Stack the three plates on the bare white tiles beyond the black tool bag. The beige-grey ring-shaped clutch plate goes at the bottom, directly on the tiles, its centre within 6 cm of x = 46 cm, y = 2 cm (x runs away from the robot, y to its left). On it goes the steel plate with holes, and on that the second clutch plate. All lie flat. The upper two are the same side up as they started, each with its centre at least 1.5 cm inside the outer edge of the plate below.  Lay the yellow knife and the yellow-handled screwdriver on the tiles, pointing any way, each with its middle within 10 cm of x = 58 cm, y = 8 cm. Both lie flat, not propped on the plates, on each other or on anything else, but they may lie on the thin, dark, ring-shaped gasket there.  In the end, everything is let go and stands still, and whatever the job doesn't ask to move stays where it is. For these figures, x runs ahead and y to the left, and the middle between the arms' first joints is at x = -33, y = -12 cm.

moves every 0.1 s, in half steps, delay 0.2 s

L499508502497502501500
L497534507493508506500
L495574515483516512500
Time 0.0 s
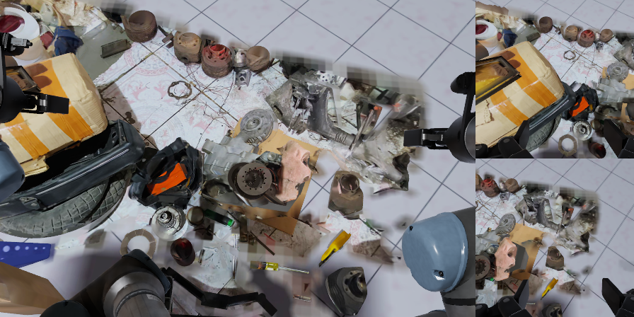C564 R589657336506590544600497493087 L410652351503587548600502491088

L495622524475528521500
L502670529463538532500
L514714533457550542500
L530750527450562552500
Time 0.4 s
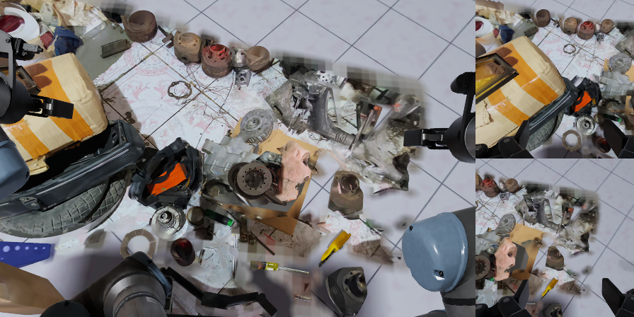C564 R589657336506590544600497493087 L409662353501591542598507483088

L528702520460550543500
L542718508460558550500
L554726492458566558500
L568746472455576570500
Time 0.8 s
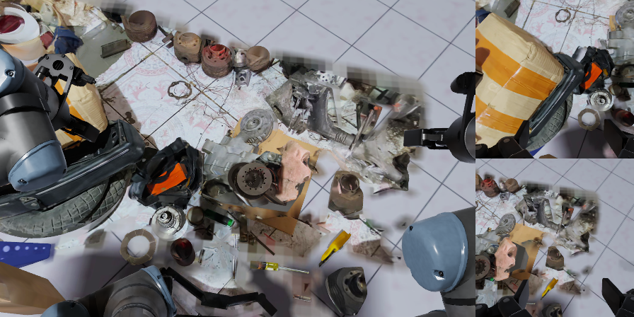C564 R589657336506590544600497493087 L412688356491596525589519459088

L557694471463562558500
L564690452464568565500
L563676434468574571500
L564670417469582578500
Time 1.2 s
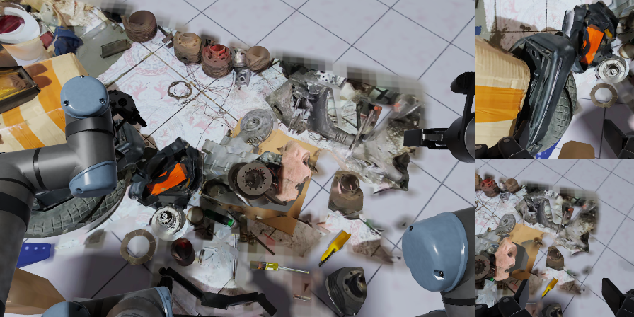C564 R589657336506590544600497493087 L419715354471595513567530432088

L560654402471586583500
L551626394475584583500
L539594395482578578500
L528564405488570569500
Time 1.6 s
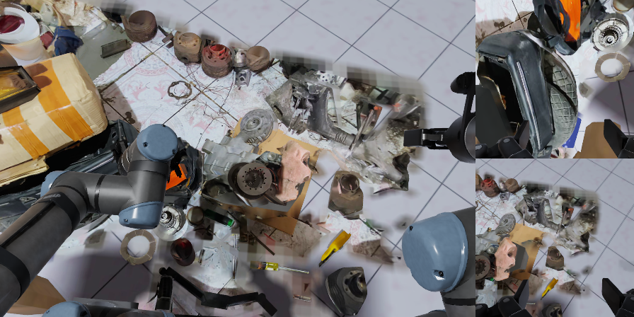C564 R589657336506590544600497493087 L427737343444581517524535410088

L521540421492558556500
L513522442496544542500
L508512464496528527500
L503506479500516515500
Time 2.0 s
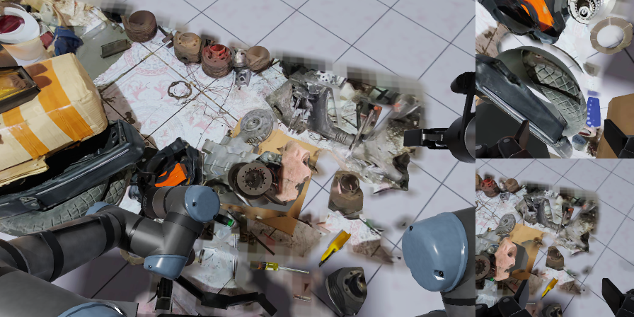C564 R589657336506590544600497493087 L430743333431566530492534406088

L501502489498508508500
L501502494
hold
hold
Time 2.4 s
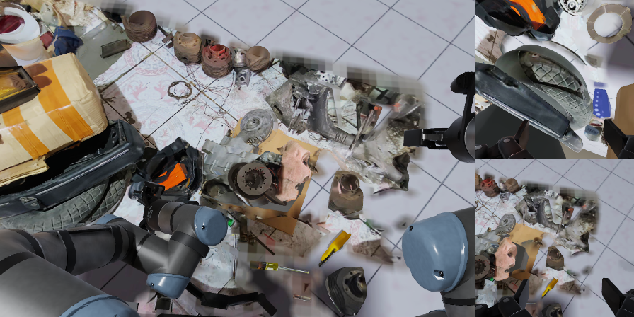C564 R589657336506590544600497493087 L431744331430563533486533407088

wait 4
L497508501499498497500
L489534504492494494500
L480574506481490485500
L470620508470484475500
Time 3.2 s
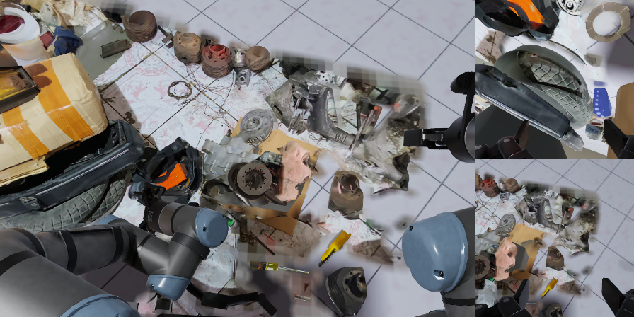C564 R589657336506590544600497493087 L430744331430563532486532406088

L461664508460480462500
L455700506454478451500
L454724503456476438500
L458734501460476429500
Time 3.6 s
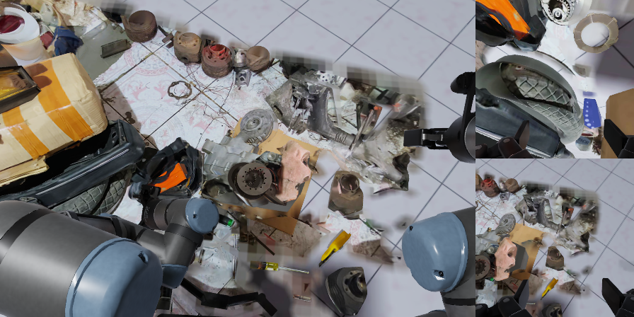C564 R589657336506590544600497493087 L426760331436574518495520402088

L462732500468478421500
L471720500478480419500
L478698501490484421500
L485672504501486426500
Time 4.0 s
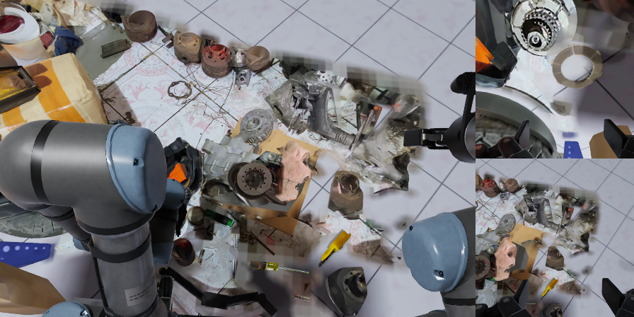C564 R589657336506590544600497493087 L421791331464593497509500400088

L490640507508488433500
L494608508513490447500
L496574509513494462500
L498544508509496476500
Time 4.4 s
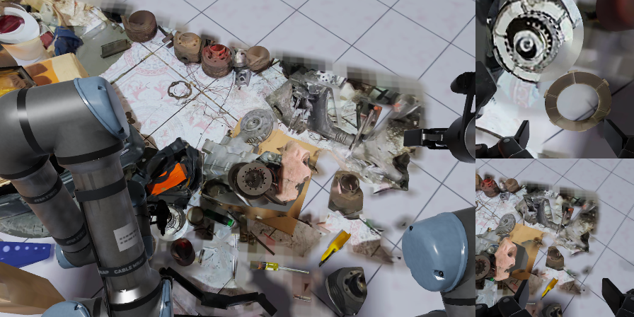C564 R589657336506590544600497493087 L419809331489599496514497401088

L499524506507498485500
L500512504503498493500
L498506504
L498502504
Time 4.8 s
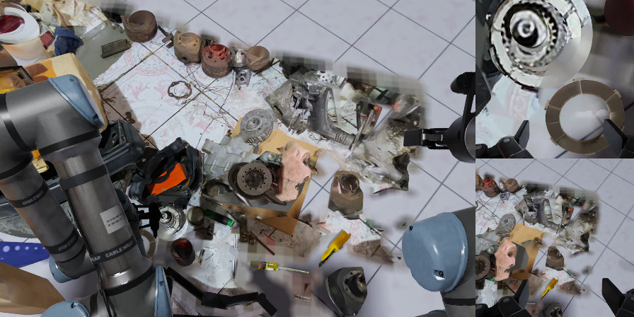C564 R589657336506590544600497493087 L419814332499600499516499401088

hold
hold
hold
hold
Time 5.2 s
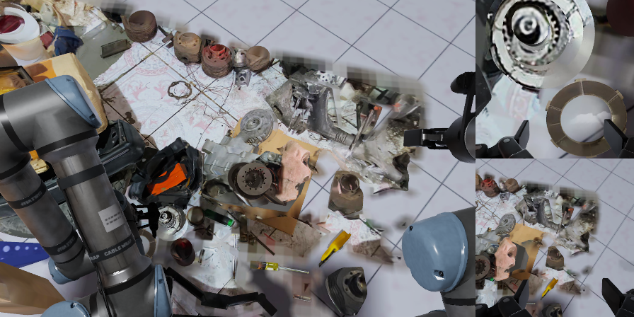C564 R589657336506590544600497493087 L419814332500600500516500401088

hold
L497504503500500500460
L492506507500500500460
L491510509500500500460
L490512508
L491514509500500500469
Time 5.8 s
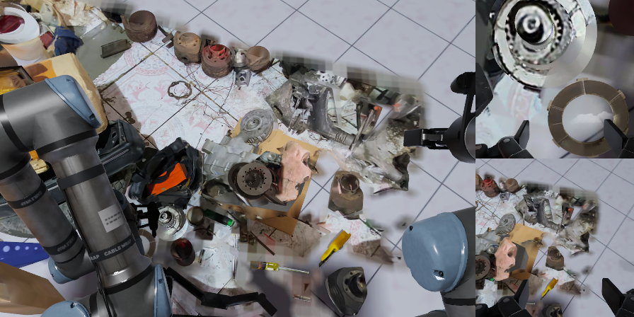C564 R589657336506590544600497493087 L419815333500600500516500401075

L492514507500500500484
L493514506
L493512506
L494512504
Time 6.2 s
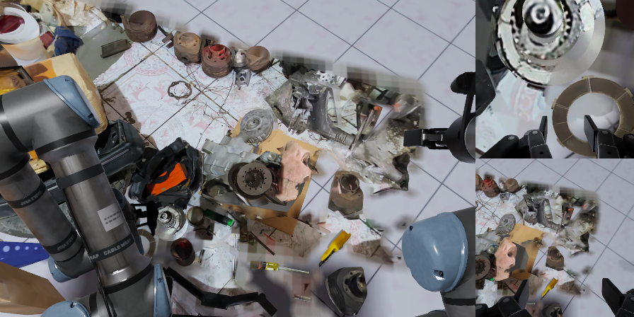C564 R589657336506590544600497493087 L417816334500600500516500401045

L494510504
L496510505
L497510503
L497510501
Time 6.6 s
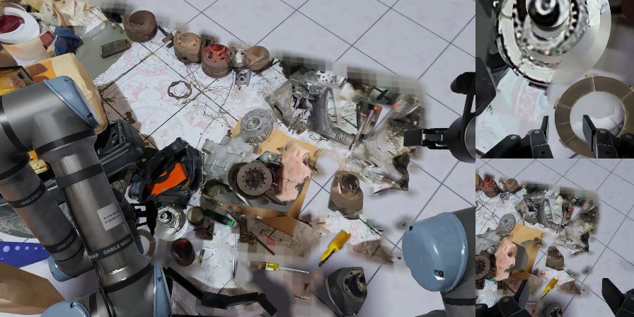C564 R589657336506590544600497493087 L417817335500600500516500401044

L498510499
L498508499
L500508500
L500508500
